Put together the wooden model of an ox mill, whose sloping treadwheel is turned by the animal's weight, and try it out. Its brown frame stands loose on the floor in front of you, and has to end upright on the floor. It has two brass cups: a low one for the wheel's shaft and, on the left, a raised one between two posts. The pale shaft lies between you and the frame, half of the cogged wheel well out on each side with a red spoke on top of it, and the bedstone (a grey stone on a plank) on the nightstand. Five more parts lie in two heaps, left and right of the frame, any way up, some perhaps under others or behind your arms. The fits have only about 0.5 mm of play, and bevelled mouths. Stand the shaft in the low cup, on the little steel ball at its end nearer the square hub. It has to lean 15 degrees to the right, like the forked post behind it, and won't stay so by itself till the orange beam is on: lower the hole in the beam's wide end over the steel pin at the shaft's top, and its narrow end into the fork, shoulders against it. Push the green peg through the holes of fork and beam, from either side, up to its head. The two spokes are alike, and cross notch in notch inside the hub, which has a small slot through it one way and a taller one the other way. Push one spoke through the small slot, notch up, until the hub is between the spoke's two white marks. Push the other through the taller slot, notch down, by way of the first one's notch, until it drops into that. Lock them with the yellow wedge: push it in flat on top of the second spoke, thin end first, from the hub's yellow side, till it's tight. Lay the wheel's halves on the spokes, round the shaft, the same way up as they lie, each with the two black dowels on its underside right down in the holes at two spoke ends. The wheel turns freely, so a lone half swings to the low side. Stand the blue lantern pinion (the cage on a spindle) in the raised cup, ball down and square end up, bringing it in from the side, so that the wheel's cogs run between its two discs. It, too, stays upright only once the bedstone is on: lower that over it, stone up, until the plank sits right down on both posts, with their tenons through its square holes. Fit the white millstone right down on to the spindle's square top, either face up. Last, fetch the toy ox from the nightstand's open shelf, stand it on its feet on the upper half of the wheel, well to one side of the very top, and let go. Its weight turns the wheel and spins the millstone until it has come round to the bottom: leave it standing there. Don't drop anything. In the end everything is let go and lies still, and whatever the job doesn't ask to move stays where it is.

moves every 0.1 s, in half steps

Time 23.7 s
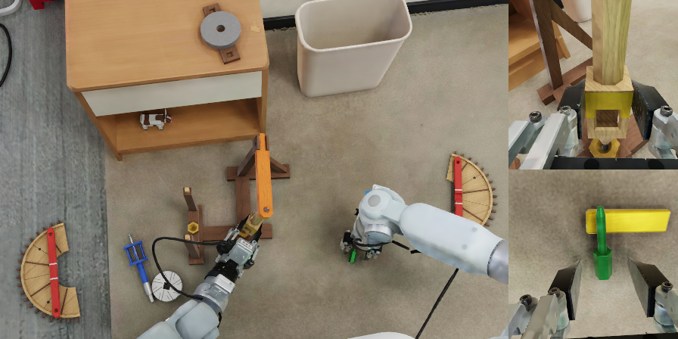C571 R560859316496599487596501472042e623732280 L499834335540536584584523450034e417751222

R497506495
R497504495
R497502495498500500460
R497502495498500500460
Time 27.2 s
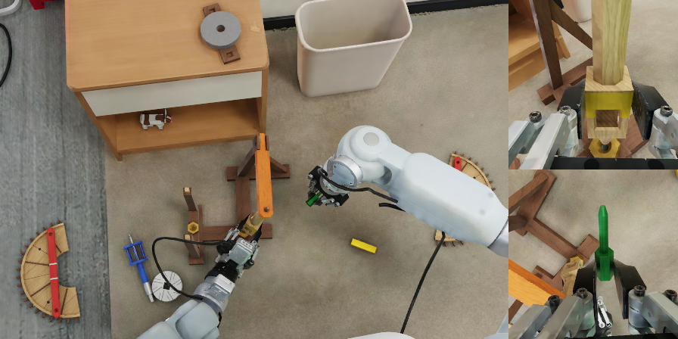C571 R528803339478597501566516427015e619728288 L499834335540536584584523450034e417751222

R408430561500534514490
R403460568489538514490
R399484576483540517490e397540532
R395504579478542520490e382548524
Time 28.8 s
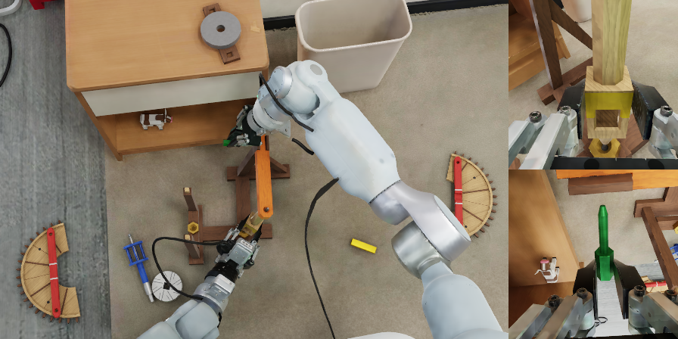C571 R483805372450586497505500400015e571739299 L499834335540536584584523450034e417751222

R498502498
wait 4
R506498503
R511498506500498502490
R511498506
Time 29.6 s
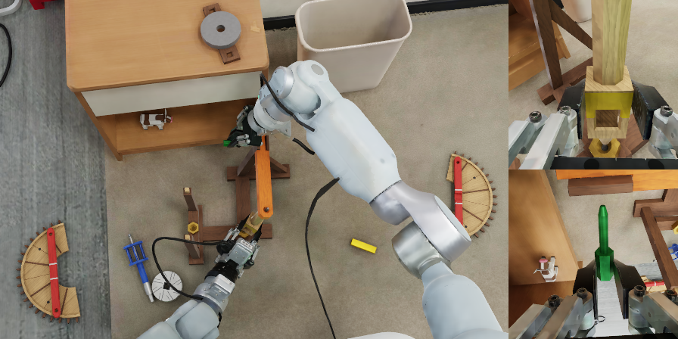C571 R484805372449586497506500400015e572740298 L499834335540536584584523450034e417751222

R509500504
R508500501e497508491
R508500501e497508491
R502500498
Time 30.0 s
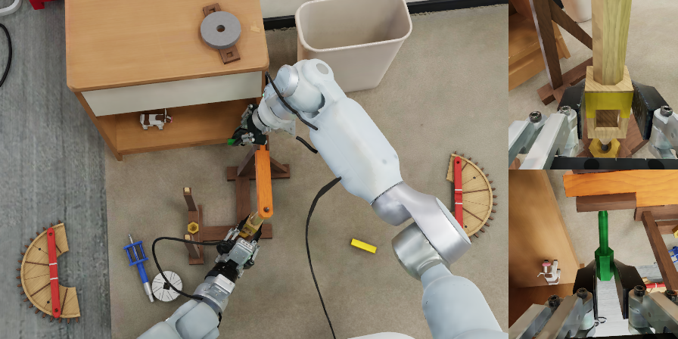C571 R486805373449586497505500400015e572740298 L499834335540536584584523450034e417751222

R502500498
R504500499
R508500499
R510502500
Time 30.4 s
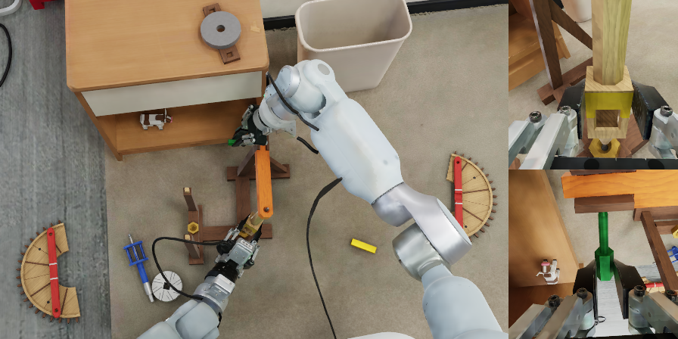C571 R486805372449586497506500400015e572740298 L499834335540536584584523450034e417751222

R512504500
R516504503
R518504503
R520506503
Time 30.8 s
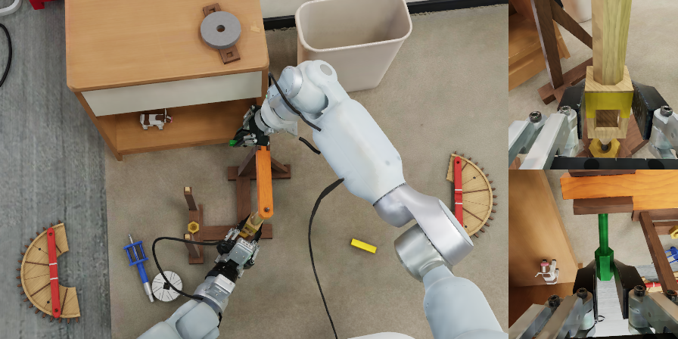C571 R487806372448586496506500400015e573741297 L499834335540536584584523450034e417751222

R522506504
R522506504
R522506504
R518502503
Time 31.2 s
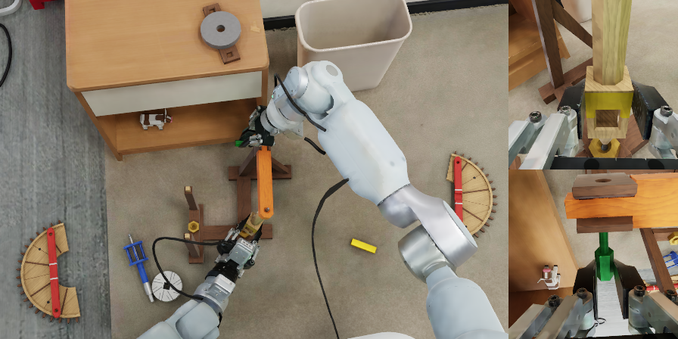C571 R490807372449586496506499400015e575741297 L499834335540536584584523450034e417751222

R512500502
R512500502
R512502502
R510502502
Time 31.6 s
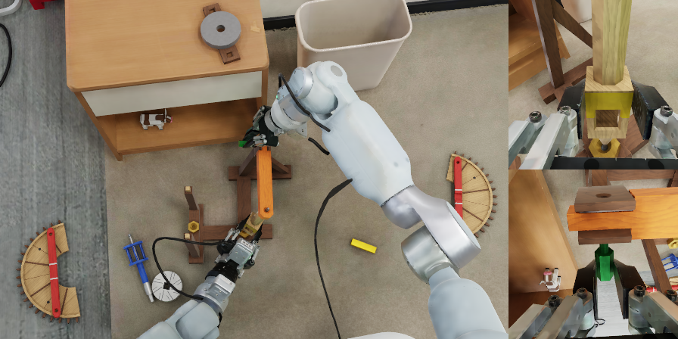C571 R492807372449586497506499400015e576741296 L499834335540536584584523450034e417751222

R512500502
R514502502
R512502502
R508500503
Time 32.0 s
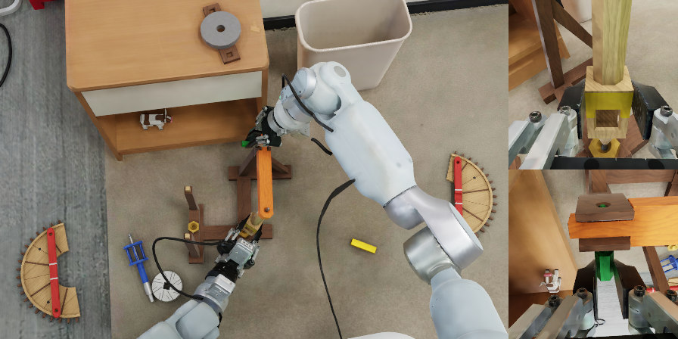C571 R494808372449586496506499400015e577742296 L499834335540536584584523450034e417751222

R510500502
R514502502
R516502503
R516504503
R500500500
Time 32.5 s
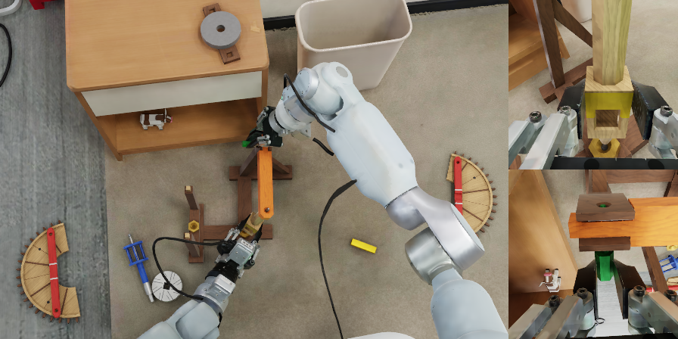C571 R494808372448586497506500400015e577742296 L499834335541536584584523450034e417751222

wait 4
R502500500
hold
R504500501
R506500499
R510502500
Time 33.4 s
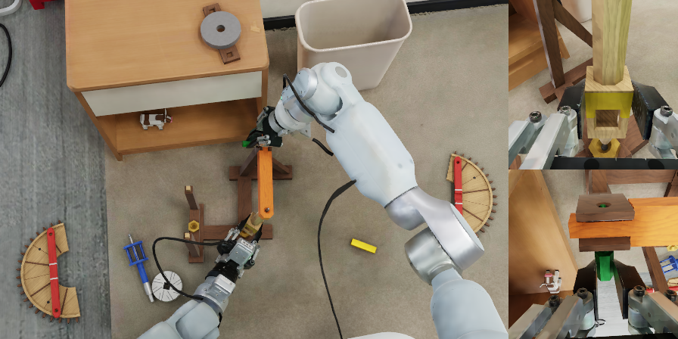C571 R494808372449586497506500400015e577742296 L499834335541536584584523450034e417751222

R512502500
R500500500
R500500500
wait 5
R504500501
R506502501
R508502499
R512502500
R514504500
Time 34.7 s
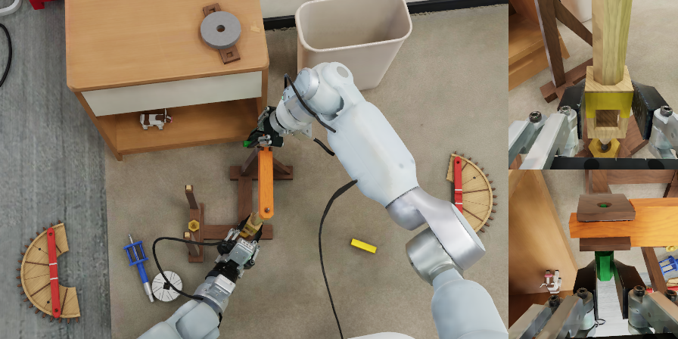C571 R495808372449586497506500400015e578742296 L499834335541536584584523450034e417751222

R514504500
R516506501
R518506501
R500500500
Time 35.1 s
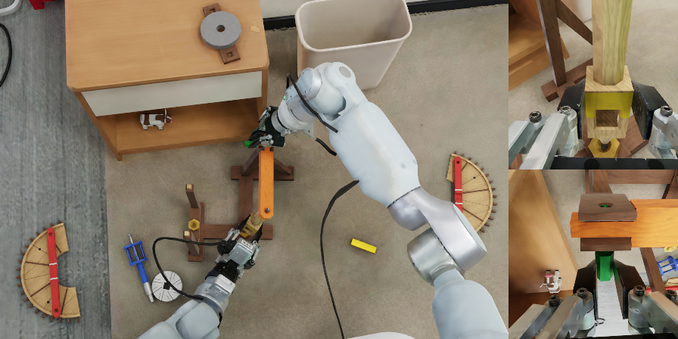C571 R495808372448586497506500400015e578742296 L499834335541536584584523450034e417751222

R500500500
hold
hold
hold
R494498499
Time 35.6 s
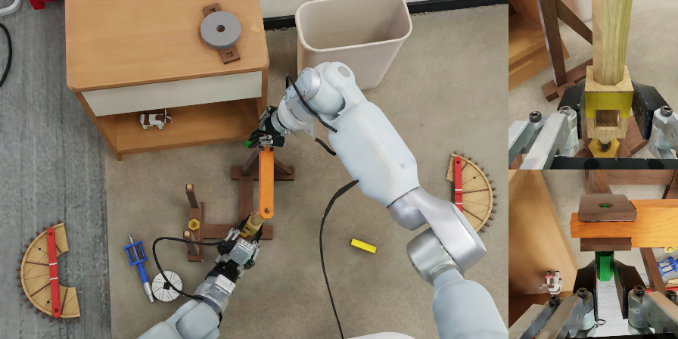C571 R495808372449586497506499400015e578742296 L499834335541536584584523450034e417751222

R490498500
R488498500
R484496499
R484496499
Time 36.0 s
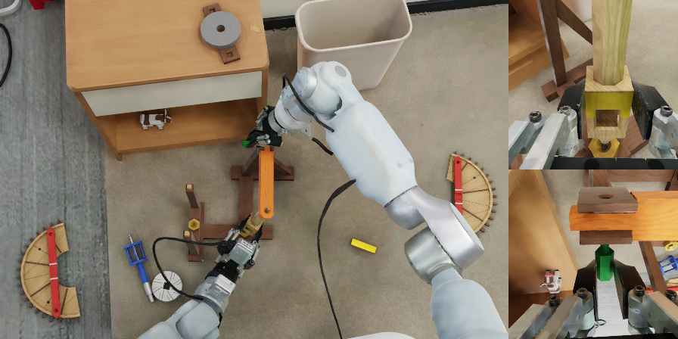C571 R494807372449586497506499400015e577742296 L499834335541536584584523450034e417751222

R486496500
R486496500
R484496501
R486496501
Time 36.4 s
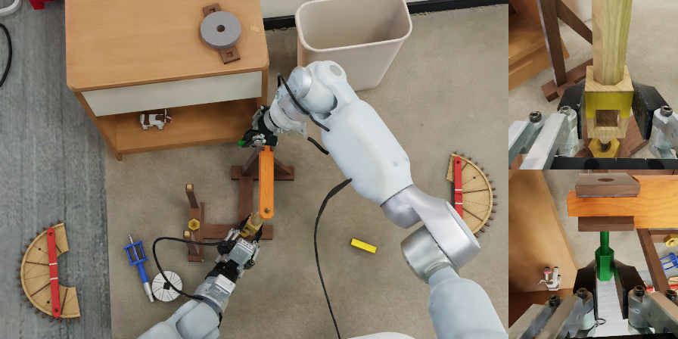C571 R491807372449586496506499400015e575741297 L499834335541536584584523450034e417751222

R486496500
R486496501
R486496501
R487496502
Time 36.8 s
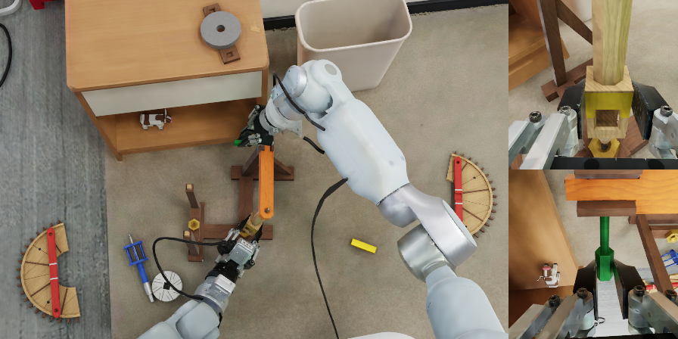C571 R489806372449586496506499400015e574741297 L499834335541536584584523450034e417751222

R486498501
R486496500
R490496500502502500490
R493496503
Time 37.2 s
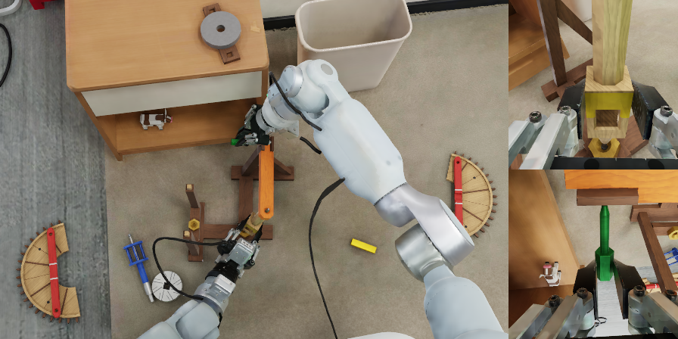C571 R488805373449586497505500400015e573741297 L499834335541536584584523450034e417751222

R491496503504504499490
R491496503504506499490
R491496496
R494498497
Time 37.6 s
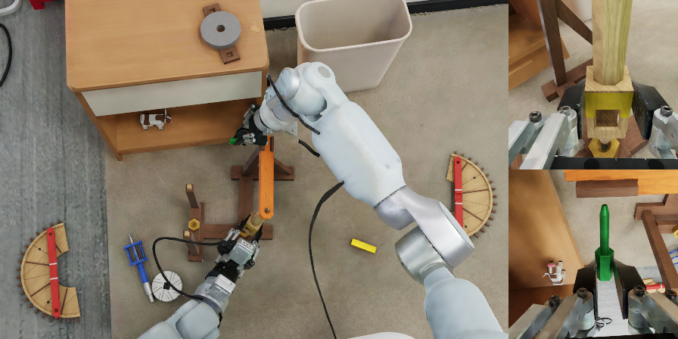C571 R487805373450587500502501400015e573741296 L499834335541536584584523450034e417751222

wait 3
R500502500
R500502500498500498490
R504502501
R506502501
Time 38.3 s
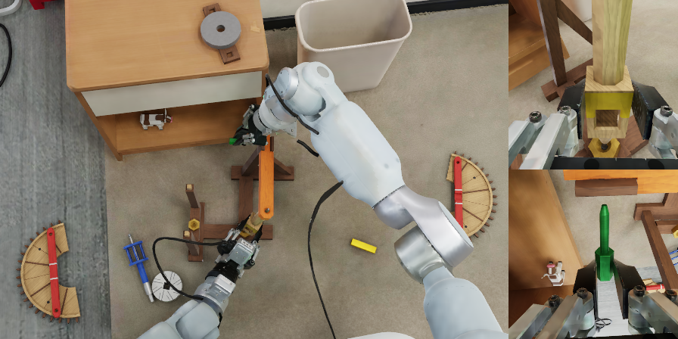C571 R487805373450587500502501400015e573741297 L499834335541536584584523450034e417751222

R508502499
R510504500
R510504500
R510504500
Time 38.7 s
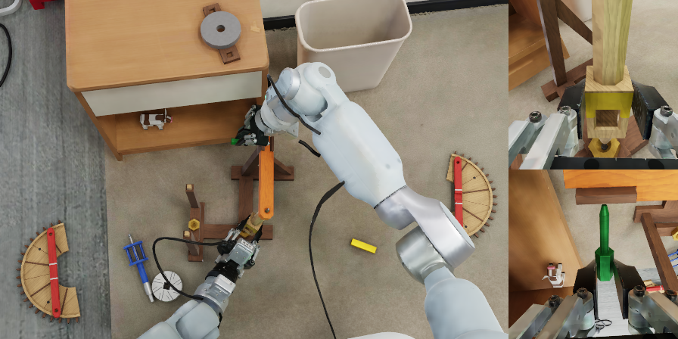C571 R488805373451587500502501400015e573741296 L499834335541536584584523450034e417751222

R512502500
R512502500
R512502500
R512504500
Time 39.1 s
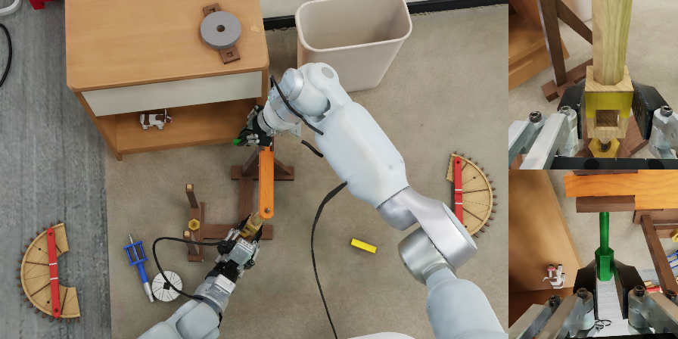C571 R489806373450587500503501400015e575742296 L499834335541536584584523450034e417751222

R516504501
R518506501
R522508504
R524508504
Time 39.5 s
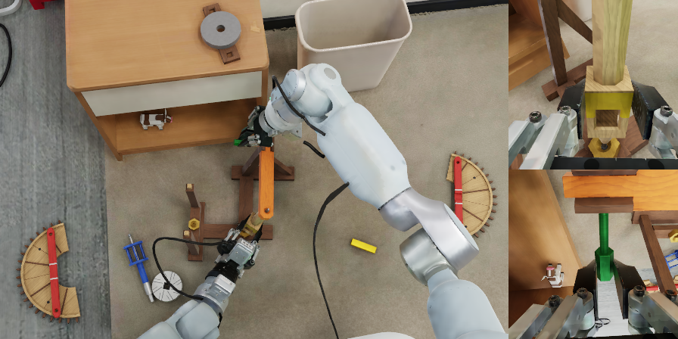C571 R489805372450586500503501400015e575742296 L499834335541536584584523450034e417751222

R500500500500500500490
R500500500
hold
R504500501
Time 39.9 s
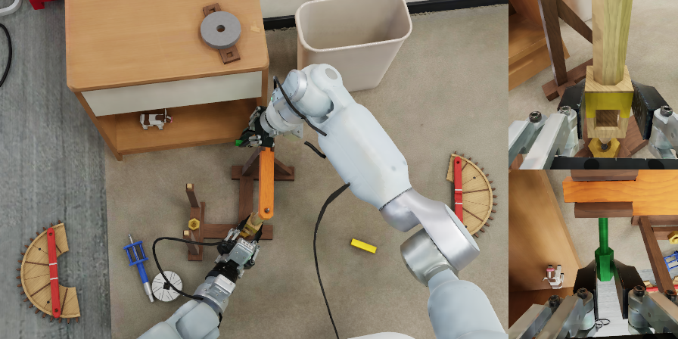C571 R490806372450587500503501400015e576742296 L499834335541536584584523450034e417751222

R504500501
R504500503498502498490
R504500503499504496490
R501500504499504496490
R497500504499504496490
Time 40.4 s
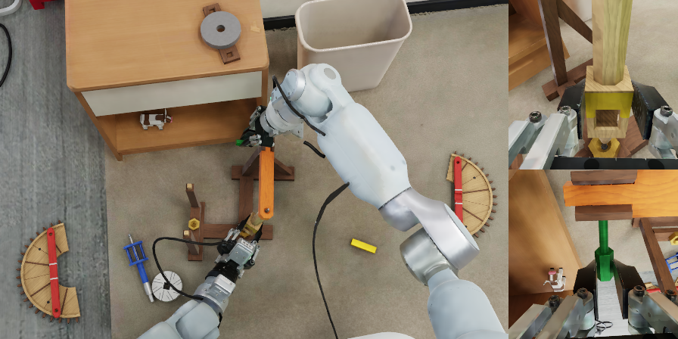C571 R491806373451587500501501400015e575742296 L499834335541536584584523450034e417751222

R497498504499504496490
R497498504499504496490
R502498502
R506500501
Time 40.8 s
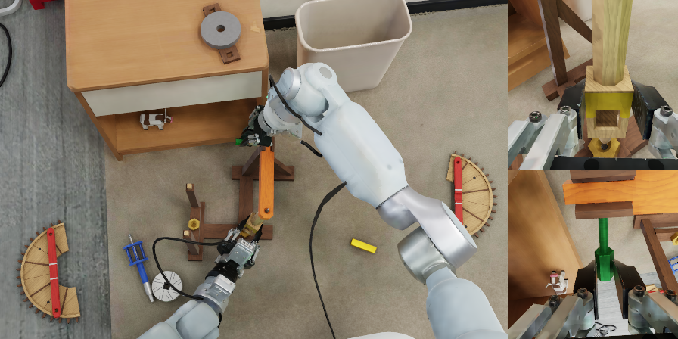C571 R490806373453588500499500400015e574742296 L499834335541536584584523450034e417751222

R508500501
R512500502
R514502502
R516502503
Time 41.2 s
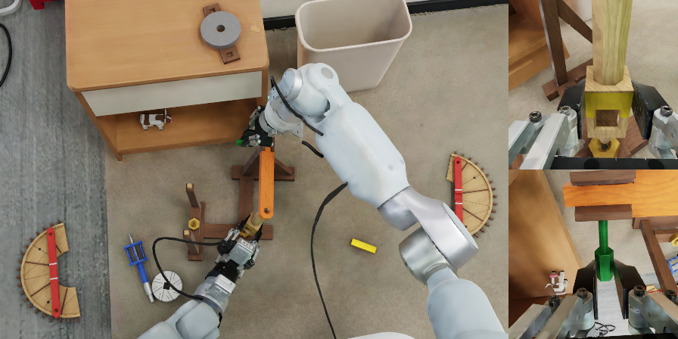C571 R491806373453588500500500400015e575742296 L499834335541536584584523450034e417751222

R500500500500500500490
R500500500
hold
hold
